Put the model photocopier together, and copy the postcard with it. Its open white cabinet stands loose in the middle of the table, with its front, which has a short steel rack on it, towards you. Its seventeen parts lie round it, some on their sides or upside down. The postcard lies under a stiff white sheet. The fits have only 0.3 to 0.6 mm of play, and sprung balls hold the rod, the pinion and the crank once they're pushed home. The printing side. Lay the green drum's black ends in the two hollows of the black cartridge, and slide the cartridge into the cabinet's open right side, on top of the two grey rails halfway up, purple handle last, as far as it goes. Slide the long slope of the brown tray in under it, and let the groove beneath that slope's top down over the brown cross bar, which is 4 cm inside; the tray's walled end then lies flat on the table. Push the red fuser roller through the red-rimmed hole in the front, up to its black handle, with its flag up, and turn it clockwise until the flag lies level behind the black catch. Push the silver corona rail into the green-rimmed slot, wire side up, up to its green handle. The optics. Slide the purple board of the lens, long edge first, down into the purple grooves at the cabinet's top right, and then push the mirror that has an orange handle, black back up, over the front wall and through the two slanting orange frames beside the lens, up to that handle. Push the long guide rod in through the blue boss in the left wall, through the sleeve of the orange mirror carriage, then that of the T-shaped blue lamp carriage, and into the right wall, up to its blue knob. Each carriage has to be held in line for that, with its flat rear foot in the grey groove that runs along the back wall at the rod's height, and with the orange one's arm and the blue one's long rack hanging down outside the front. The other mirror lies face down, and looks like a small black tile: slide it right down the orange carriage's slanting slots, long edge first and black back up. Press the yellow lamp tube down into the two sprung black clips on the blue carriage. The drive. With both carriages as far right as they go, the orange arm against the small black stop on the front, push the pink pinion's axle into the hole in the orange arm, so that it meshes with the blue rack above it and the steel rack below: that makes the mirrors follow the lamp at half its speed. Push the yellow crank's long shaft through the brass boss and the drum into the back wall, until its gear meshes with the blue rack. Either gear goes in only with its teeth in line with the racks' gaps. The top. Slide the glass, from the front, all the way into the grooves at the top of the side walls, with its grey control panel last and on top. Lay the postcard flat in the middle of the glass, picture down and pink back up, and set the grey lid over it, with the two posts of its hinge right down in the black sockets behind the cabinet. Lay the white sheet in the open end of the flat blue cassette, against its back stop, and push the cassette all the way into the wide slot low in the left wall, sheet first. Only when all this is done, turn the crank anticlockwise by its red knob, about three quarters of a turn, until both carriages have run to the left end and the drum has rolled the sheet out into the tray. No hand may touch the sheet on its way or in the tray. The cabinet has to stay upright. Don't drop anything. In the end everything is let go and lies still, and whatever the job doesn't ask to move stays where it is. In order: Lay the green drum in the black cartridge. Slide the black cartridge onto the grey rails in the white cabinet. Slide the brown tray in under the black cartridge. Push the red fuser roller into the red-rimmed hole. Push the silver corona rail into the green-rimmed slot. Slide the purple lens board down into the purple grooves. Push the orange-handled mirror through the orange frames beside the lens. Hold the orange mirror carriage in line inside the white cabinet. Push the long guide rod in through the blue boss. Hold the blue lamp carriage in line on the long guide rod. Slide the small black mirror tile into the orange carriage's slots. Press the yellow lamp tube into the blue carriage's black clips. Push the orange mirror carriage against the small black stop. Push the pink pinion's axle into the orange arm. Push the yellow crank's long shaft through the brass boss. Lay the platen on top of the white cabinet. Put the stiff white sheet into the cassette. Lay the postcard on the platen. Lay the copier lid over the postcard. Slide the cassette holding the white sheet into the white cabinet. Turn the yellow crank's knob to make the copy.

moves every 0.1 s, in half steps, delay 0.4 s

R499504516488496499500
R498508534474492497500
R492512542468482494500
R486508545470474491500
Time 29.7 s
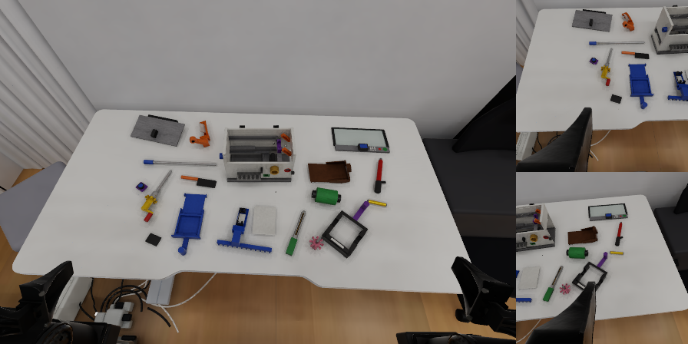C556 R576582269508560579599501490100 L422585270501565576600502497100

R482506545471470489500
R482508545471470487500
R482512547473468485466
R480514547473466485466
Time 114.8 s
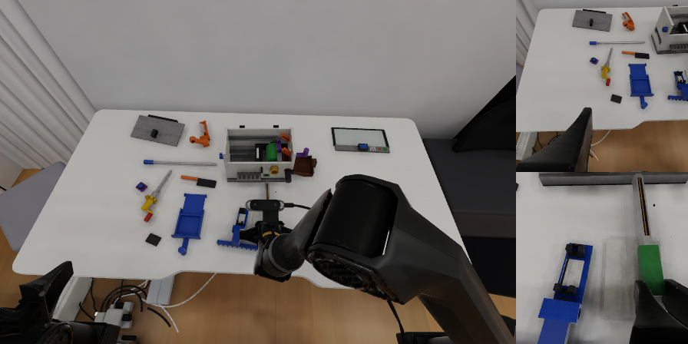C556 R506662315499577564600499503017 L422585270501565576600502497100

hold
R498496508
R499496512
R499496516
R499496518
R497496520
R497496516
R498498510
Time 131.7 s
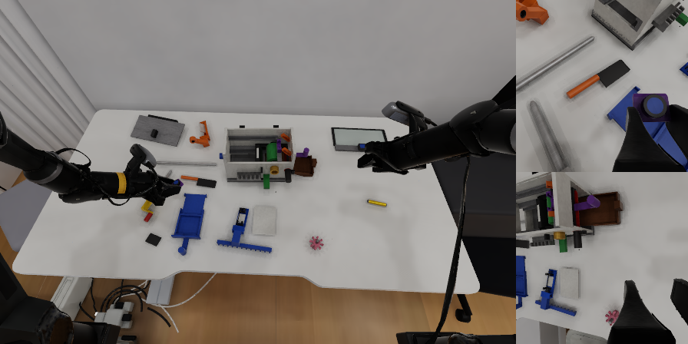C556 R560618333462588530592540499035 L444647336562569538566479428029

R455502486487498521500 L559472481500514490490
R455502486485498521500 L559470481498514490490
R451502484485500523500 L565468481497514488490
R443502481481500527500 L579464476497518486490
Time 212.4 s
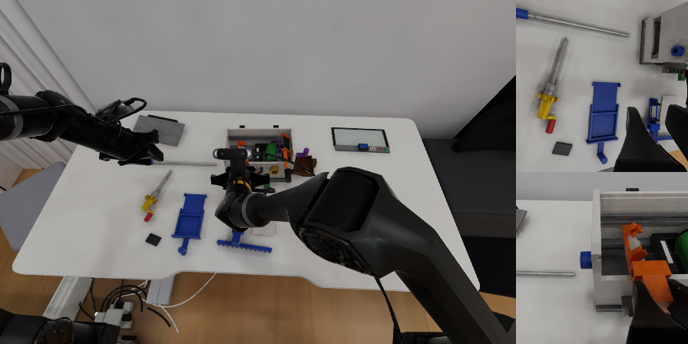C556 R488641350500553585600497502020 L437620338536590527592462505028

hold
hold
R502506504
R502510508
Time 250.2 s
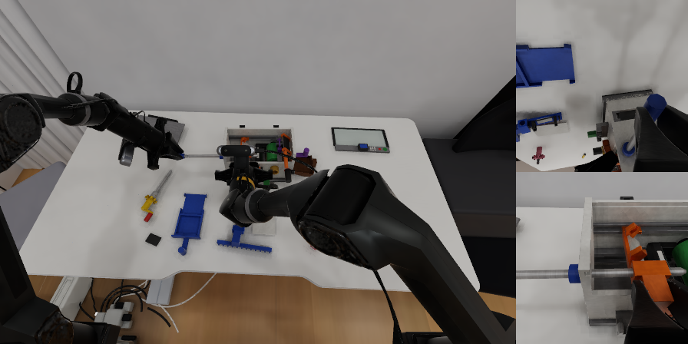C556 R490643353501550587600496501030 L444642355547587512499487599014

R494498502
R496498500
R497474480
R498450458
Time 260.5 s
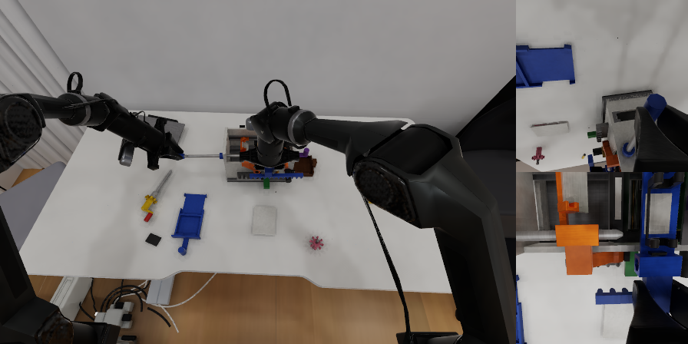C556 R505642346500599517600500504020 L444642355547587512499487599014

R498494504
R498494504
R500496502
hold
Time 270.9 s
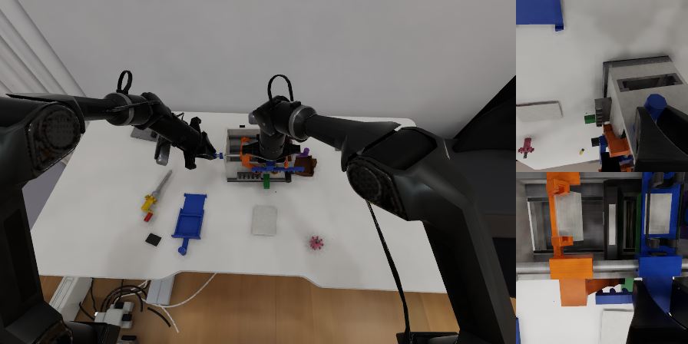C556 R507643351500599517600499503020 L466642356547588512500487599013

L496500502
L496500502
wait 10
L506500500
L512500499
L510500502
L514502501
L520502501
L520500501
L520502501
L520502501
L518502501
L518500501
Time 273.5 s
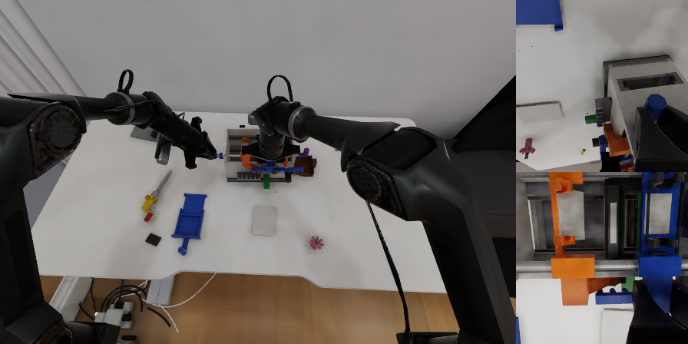C556 R507643351500599517600499503020 L467642356546588511501487599013

hold
hold
R504500500
R508500502
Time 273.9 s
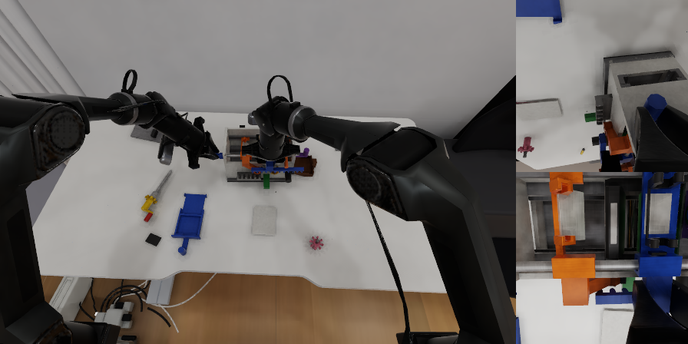C556 R507643351500599517600499503020 L469642356546588511500488599014

R510500502
R514500503
R514500503
R512500503
R510500502
R510500504
R510500504
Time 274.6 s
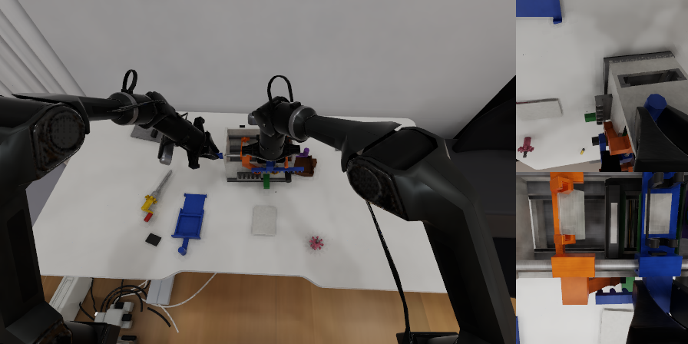C556 R507643351500599517600499504020 L469642356546588511500488599014

R510500502
R508500502
R506500502
hold
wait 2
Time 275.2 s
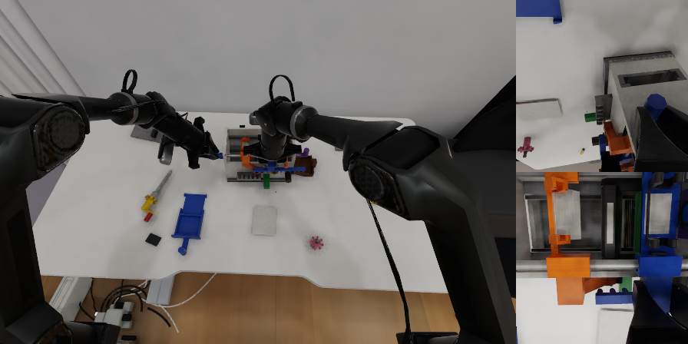C556 R508643351500599517600499504020 L469642356546588511500488599014

hold
R500500502500500500514 L502500502500500500514
R500500502500500500509 L502500502500500500509
R500500502500500500506 L502500500500500500505
R496500496 L492494498
R494500492 L486492501
R494500494 L488492499
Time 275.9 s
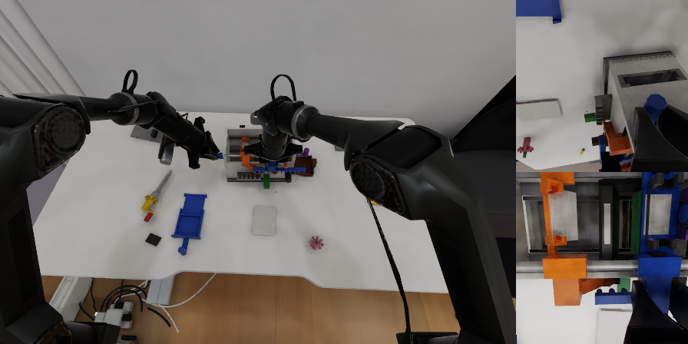C556 R508643352500599517600499503026 L469642356546588511501487599020

R496500494 L492494498
R498500496 L492494498
R498500496 L496494498
R500470492 L488466493
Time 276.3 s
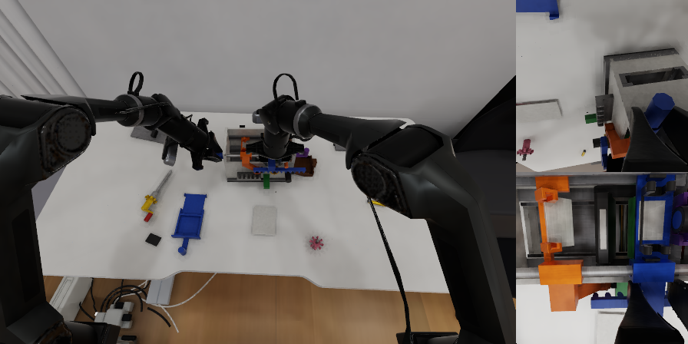C556 R509643352500598517600500503029 L471643356546588511501487599022

R499438488 L479438487
R523426483502500502500 L471440479502508506500
R543426480506502506500 L467456474507514516500
R543452480504502506500 L475482473507514516500
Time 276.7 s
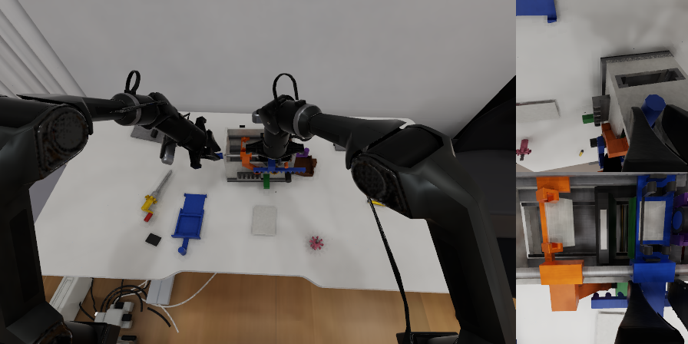C556 R509643352500598517600500503029 L469642357546588512500486599022

R557474485506502508500 L479502473507516518536
R571486485506502510500 L481512475509518520536
R583488484509502512500 L483516477513522521522
R558490491508502510500 L489510486513518515500
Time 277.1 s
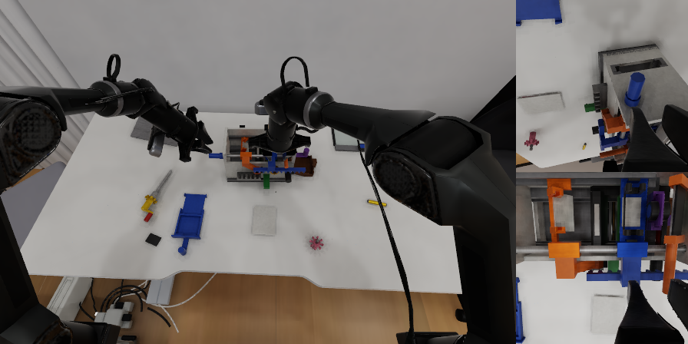C556 R512631349499598518600500504029 L465632355544589513504483598022

R556488491508502510500 L491510488513520517500
R564488489509502512500 L489510484513522519500
R577486482511502514500 L485514481515526521500
R558490491508504510500 L489510486513520515500
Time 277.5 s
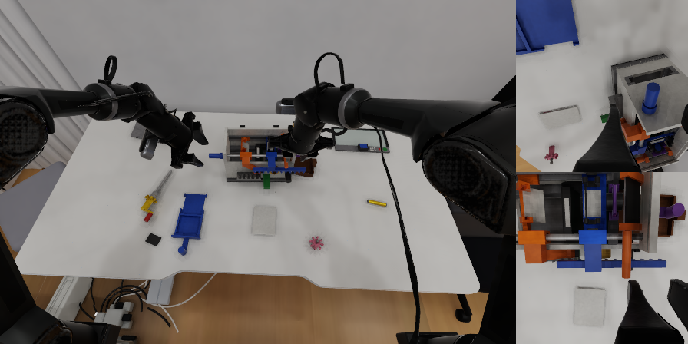C556 R523628346496598521600504503029 L461633350537592513514481597058

R558490491508504510500 L489510488513520515500
R565488487508502510500 L489510486513522517500
R579486482511502512500 L487512483515526519500
R558490489508502508500 L491510488511522516500
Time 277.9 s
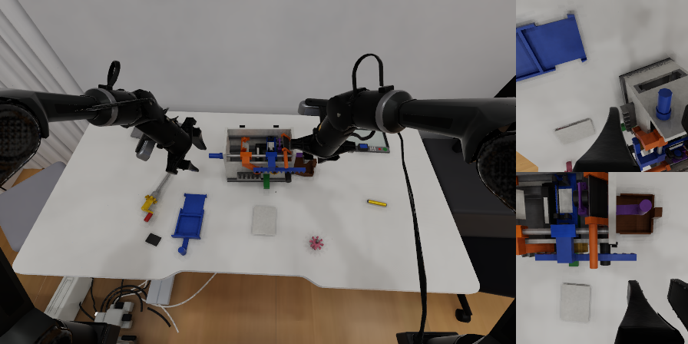C556 R535626343490596525599510503029 L458635346529595514527477594058

R558488489508502508500 L491508488511522514500
R567488487508504510500 L489508486513524515500
R581486482511504512500 L487512483515530519500
R560490489508504508500 L491508488511522514500
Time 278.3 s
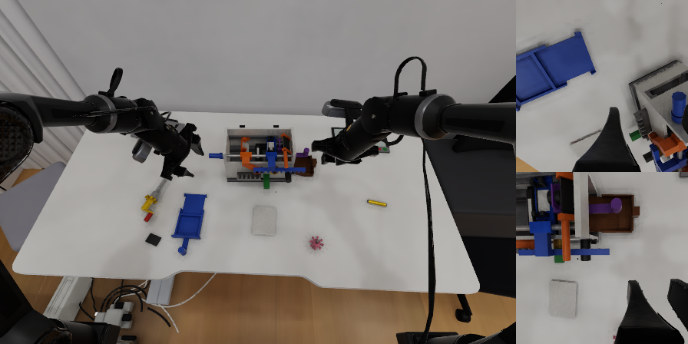C556 R544624341486595528599514503029 L456636344524596516536476590058

R560490489508502508500 L491508488511524514500
R567488485510504510500 L489508486511526516500
R583488480510502510500 L489512482513530517500
R557492485508502508500 L493508488511524514500
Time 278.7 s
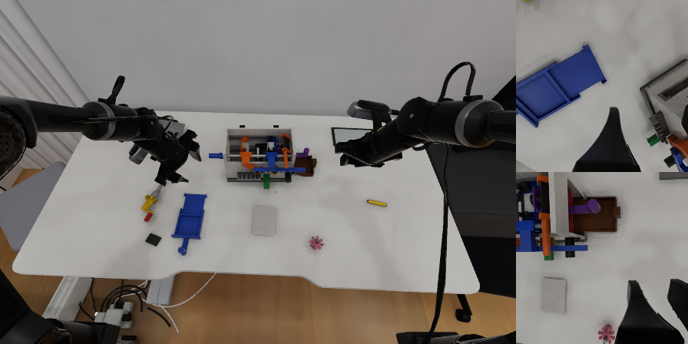C556 R555622339481593532598519503029 L454638341519597518548475584058

R527496489 L489510484513530513500
R508500490 L485514479515536517500
R500502490 L479518471515546519500
R502504492 L476520467515548521500
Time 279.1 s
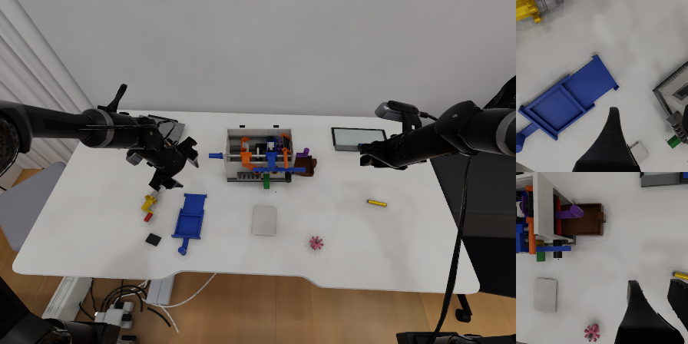C556 R566620337477590537597524503029 L451639338514597520559476577058

R502504492 L476518467515552519500
R502502494 L474518467515550519500
R502500496 L474518467515552519500
L472520467515550517500
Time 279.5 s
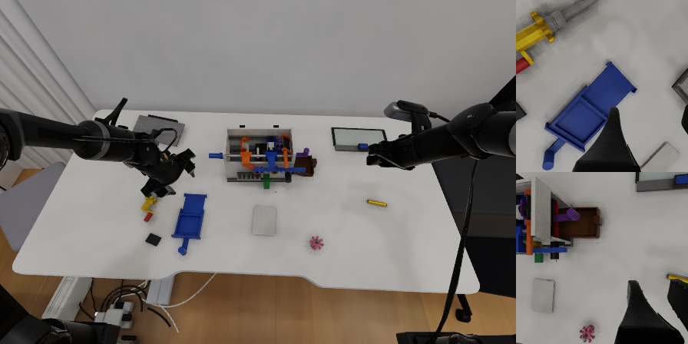C556 R567620337476589539597525504029 L447642332509597523576478561058

L470520467515550517500
L470520467513550517500
L472518467513550519500
L474518467513550519500
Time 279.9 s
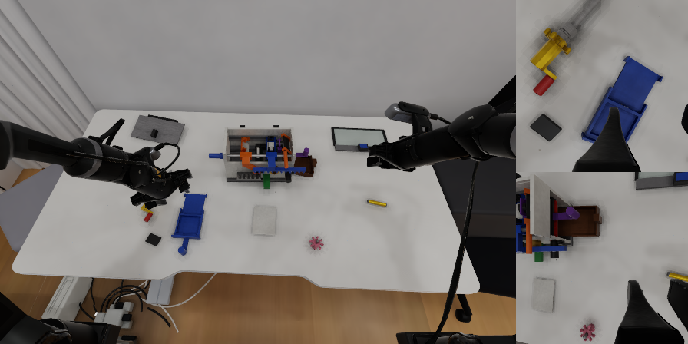C556 R568620336476589538597525503029 L443645326507596526590483540058

L472520465511550520500
L468522463511546520500
L466526456509548518500
L466530452507550516500
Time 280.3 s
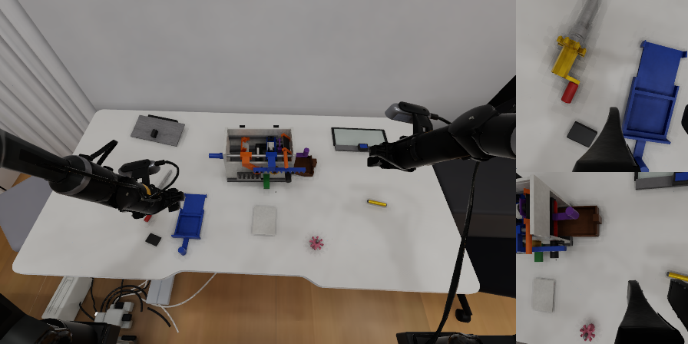C556 R568620336476589539597525503029 L438649319505595529599490513058

L476524465502538510500
L482522469502528504500
L485520471500520500500
L484520469500518498500
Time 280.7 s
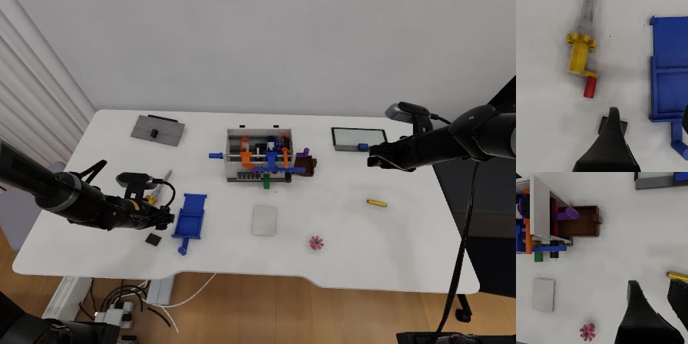C556 R568620336476589539597525503029 L432651313504594533599500488058

L489520471500516498500
L493516474500514498500
L495514480500512498500
L497512482500512498500
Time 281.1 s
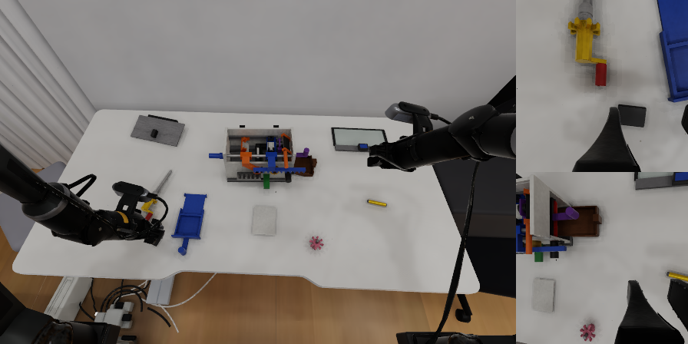C556 R568620336476589539597525503029 L427654309506594534597503475058

L497514480500512498500
L497514480500510498500
L497512482498510498500
L501508486498508498500
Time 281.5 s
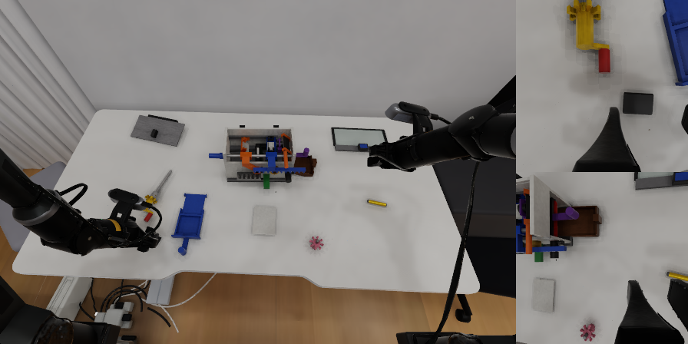C556 R568620336476589539597525503029 L425656305508594533595503470058

L506506490498506498500
L508506492
L506506492
L506506492
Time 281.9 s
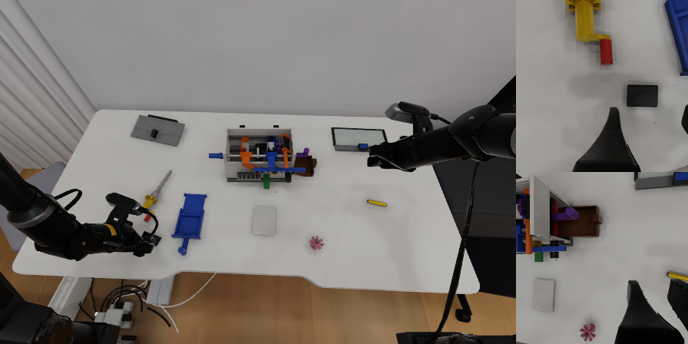C556 R568620336476589539597525503029 L423657303510594533594502466058

L506506492
L506504494
L504504496
hold
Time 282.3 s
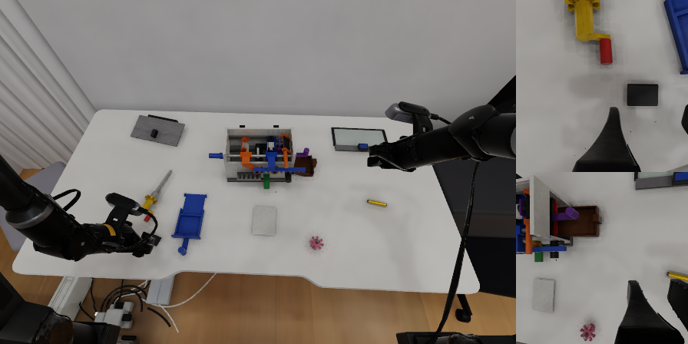C556 R568620336476589539597525503029 L423657303510594533594502465058

hold
hold
hold
L504516502500500500492
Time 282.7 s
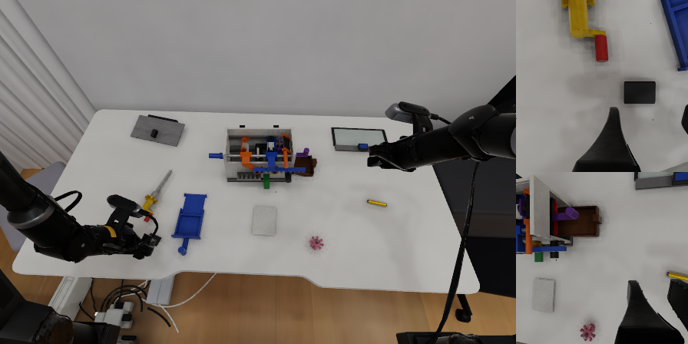C556 R568620336476589539597525503029 L424658302511594532593501464058

L506530504500502500492
L506534508
L503524516
L501520520
L501518520
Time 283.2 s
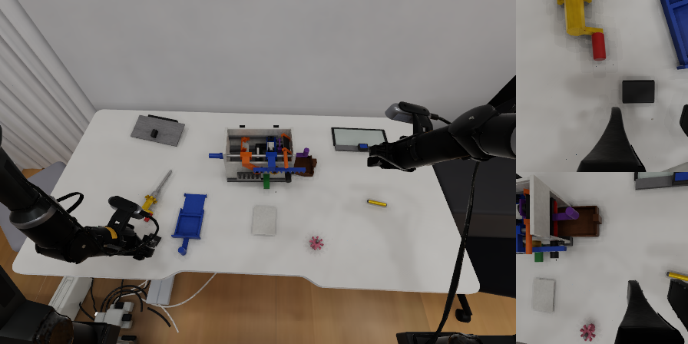C556 R568620336476589539597525503029 L425660301512594531593500463051

L501518518
L499516518
L499516518
L501516518
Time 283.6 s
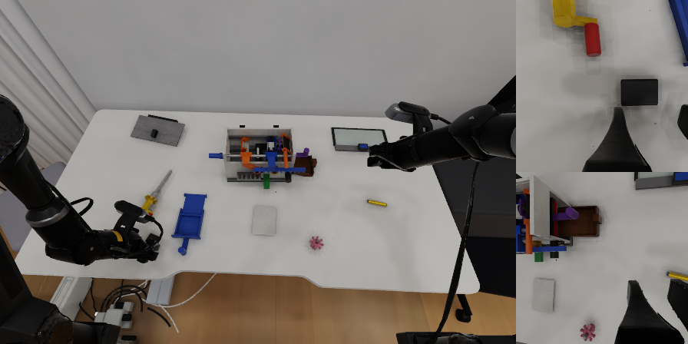C556 R568620336476589539597525503029 L425664301512594531593500463051

L501512516
L499508516
L499502514
L499502514
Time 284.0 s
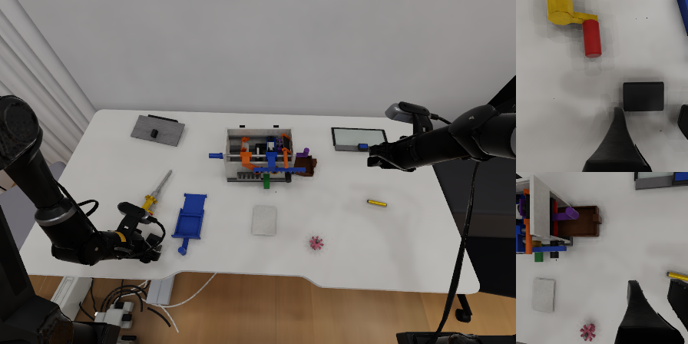C556 R568620336476589539597525503029 L426667302512594531593500463051

L499502514
L499502512
L498502510
L498502508
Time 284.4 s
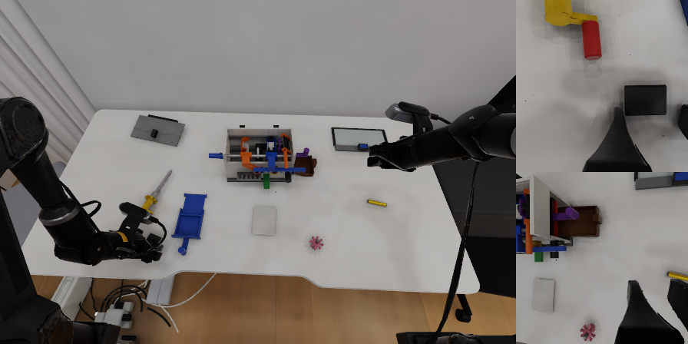C556 R568620336476589539597525503029 L426668302512594531593500463051

L498502508
L498502510
L498502510
L498502508
L498502508
L498502508
L498502508
L498502508
L498502508502498500460
L498502508502498500460
L502498502500500500465
L502496500500500500466
L502498500498500500466
L502498498498500500466
hold
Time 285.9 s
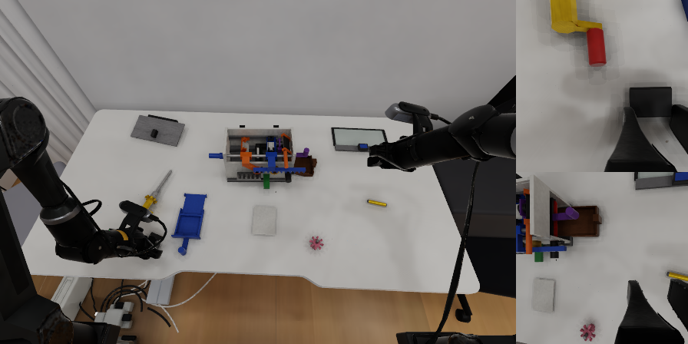C556 R568620336476589539597525503029 L425668304512594533593501463035

hold
hold
hold
hold
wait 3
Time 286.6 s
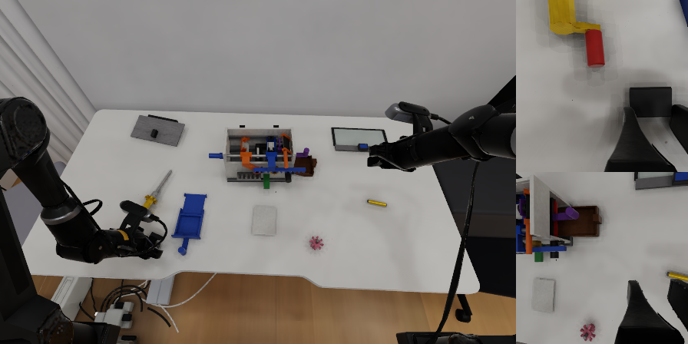C556 R568620336476589539597525503029 L426668304512594532593501463035

hold
L502464504
L506428508
L535414526502490498490
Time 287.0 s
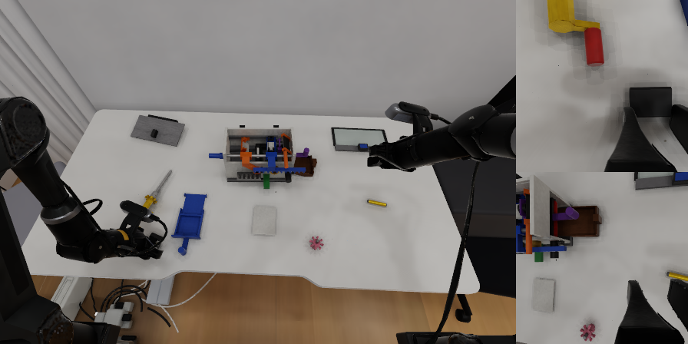C556 R568620336476589539597525503029 L426668304512594532593501463035

L564420541498482496490
L572438547496474492490
L563450553495466488490
L550460546497466488490
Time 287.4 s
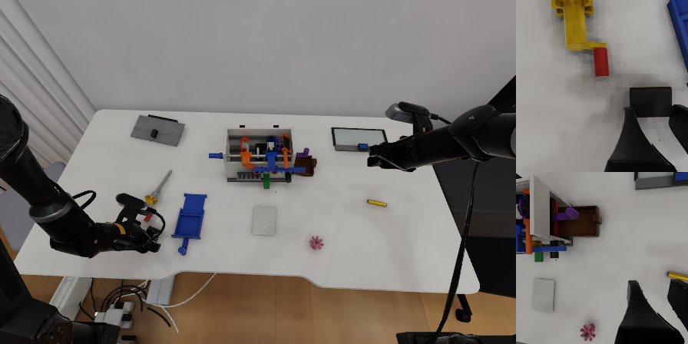C556 R568620336476589539597525503029 L426660307511593534593502464035

L548462546495464486490
L552460548495460484490
L540470538495468486490
L542468538495468486490
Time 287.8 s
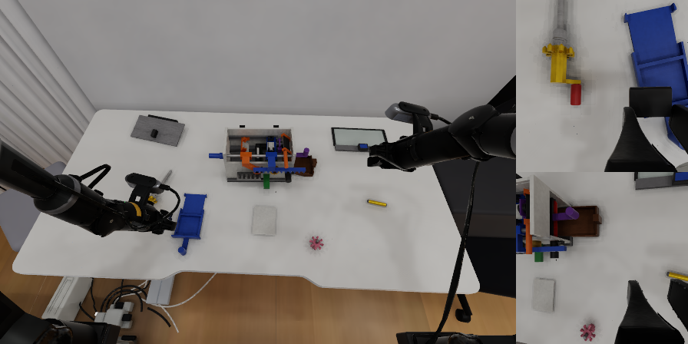C556 R568620336476589539597525503029 L438649315510594533598497479035

L546464544493462484490
L555458551491456482490
L557456551491452482490
L554460547491452482490
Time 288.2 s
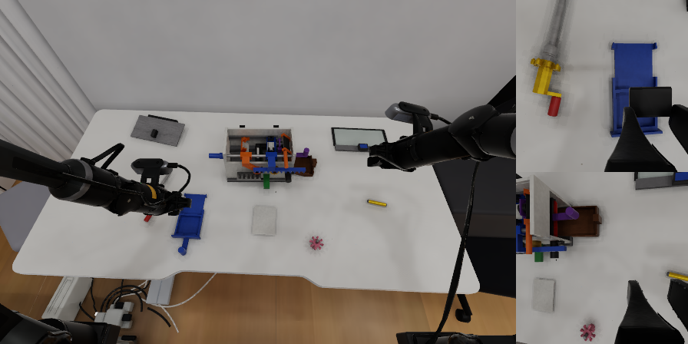C556 R568620336476589539597525503029 L445644321510594533600490497035

L550462546489452484490
L548468544487456485490
L546474542485456485490
L546478538483456483490
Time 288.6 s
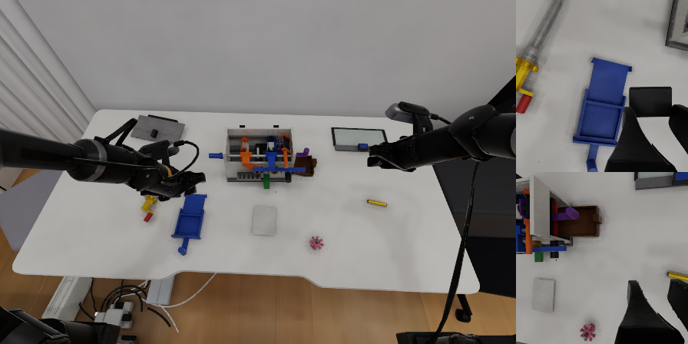C556 R568620336476589539597525503029 L454638328511594531596482521035

L546478538483456483490
L548480538481458481490
L548480538481458481490
L548482536479458481490
